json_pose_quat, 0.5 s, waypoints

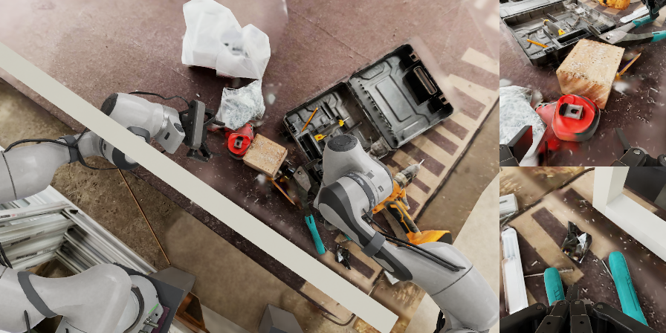R 410 -229 39, -46 -31 -83, -54 84 -2, 0. L 520 179 86, 19 -69 -69, -97 -26 -1, 88. Camera 292 2 1257, 16 6 -99, 36 -93 0
{"right": {"position": [0.410, -0.229, 0.039], "rotation": [0.277, 0.266, -0.919, 0.091], "gripper": 0.000}, "left": {"position": [0.520, 0.179, 0.086], "rotation": [0.234, 0.727, -0.563, 0.314], "gripper": 0.088}}

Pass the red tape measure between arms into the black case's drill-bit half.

{"right": {"position": [0.402, -0.231, 0.078], "rotation": [0.278, 0.271, -0.917, 0.087]}}
